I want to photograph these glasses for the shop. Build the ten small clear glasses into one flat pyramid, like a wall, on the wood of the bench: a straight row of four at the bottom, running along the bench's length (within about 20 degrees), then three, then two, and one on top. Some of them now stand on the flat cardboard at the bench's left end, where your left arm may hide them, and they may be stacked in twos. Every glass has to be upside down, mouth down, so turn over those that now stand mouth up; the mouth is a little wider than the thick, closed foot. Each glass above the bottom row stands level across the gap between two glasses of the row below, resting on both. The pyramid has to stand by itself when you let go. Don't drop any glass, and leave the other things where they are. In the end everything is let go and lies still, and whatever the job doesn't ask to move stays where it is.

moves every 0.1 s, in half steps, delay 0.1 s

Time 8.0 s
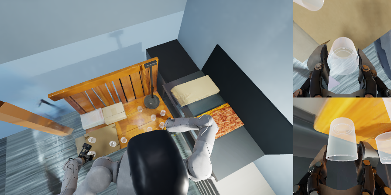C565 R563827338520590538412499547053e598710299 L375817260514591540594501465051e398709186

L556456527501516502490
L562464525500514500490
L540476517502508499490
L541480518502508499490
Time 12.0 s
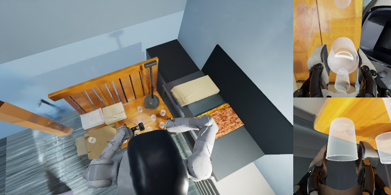C565 R563827338520590538412499547053e598710299 L479808303538591518539501408051e412746227

L544538519500512500490
L548540518499512498490
L536530512500510500490
L523528509500508500490
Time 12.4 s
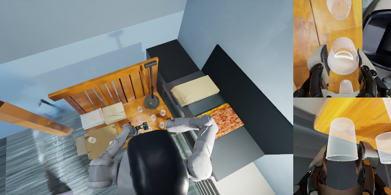C565 R563827338520590538412499547053e598710299 L487815306540591515532501405051e417749234

L518528506500508500490e500498528
L511526504500506500490e494496528
L508520504500506500490
L505516503500506500490
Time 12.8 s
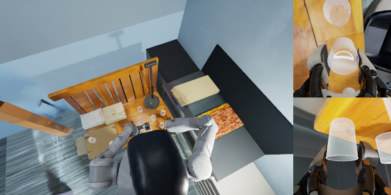C565 R563827338520590538412499547053e598710299 L490820307541590513528501404051e418749238

L508514504
L508514504501504502490
L508512501
L508512501500504500490e494496521
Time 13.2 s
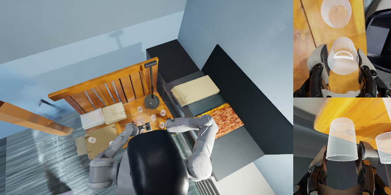C565 R563827338520590538412499547053e598710299 L491823308541591512525502403051e419749241

L507506502e491496518
hold
hold
hold
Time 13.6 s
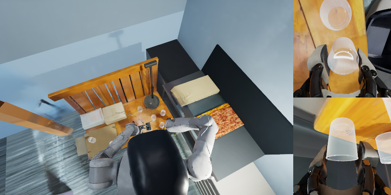C565 R563827338520590538412499547053e598710299 L492824308541591511523502403051e419749243

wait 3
L508512501
L514524501
L514526501
L508522501
L504514502
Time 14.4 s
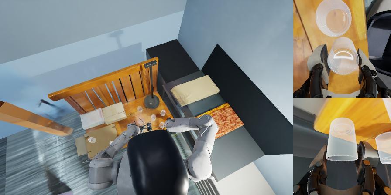C565 R563827338520590538412499547053e598710299 L494828308541591511523501403051e421749244

Re489492509 L503508500
Re488490510 L503504500502500499525
L503500500502500499525
L502500499500500500522e494496508
